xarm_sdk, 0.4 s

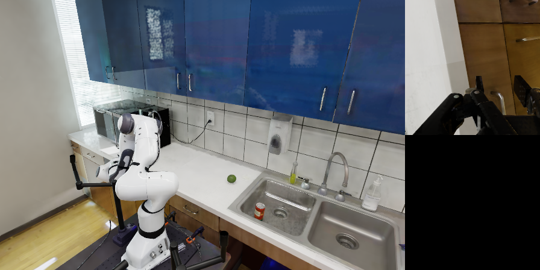R 320 448 170, 73 -26 -63, -61 17 -78, 43. Camera -500 -636 1080, 75 54 -37, 58 -81 0
arm.set_servo_cartesian([319.9, 448.4, 170.2, -128.8, -2.2, -108.0])
arm.set_gripper_position(418)

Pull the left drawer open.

arm.set_servo_cartesian([357.0, 548.2, 95.5, -113.3, 0.3, -91.7])
arm.set_gripper_position(427)
